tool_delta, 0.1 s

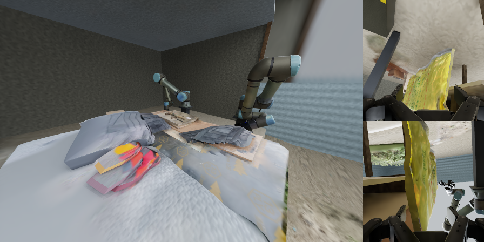R -73 419 1285, 55 1 -83, 83 -8 55, 75. L 446 417 867, -73 53 43, -39 19 -90, 88. Camera 358, 0 35 94, 100 -1 0

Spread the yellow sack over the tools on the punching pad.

R500500500500500500501 L519525537501500491499
